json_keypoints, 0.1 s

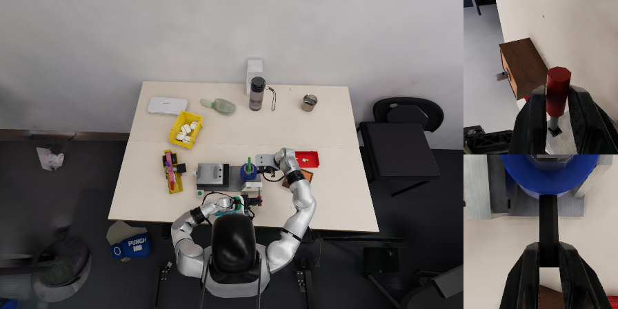R 355 -155 101, 1 33 -94, 100 -5 0, 15. L 224 -112 72, 14 -86 -49, 3 50 -87, 17. Camera 2 0 1058, 41 0 -91, -4 -100 -2
{"right": {"points": [353.9, -194.5, 214.1, 337.9, -154.0, 100.9, 372.9, -155.7, 100.8]}, "left": {"points": [208.1, -8.2, 130.0, 224.9, -102.6, 55.5, 223.9, -120.8, 87.5]}}

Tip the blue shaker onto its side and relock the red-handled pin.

{"right": {"points": [355.1, -180.0, 237.9, 345.1, -138.7, 125.1, 367.5, -139.6, 125.0]}, "left": {"points": [208.0, -8.6, 129.9, 224.5, -105.4, 59.8, 223.8, -117.9, 81.3]}}
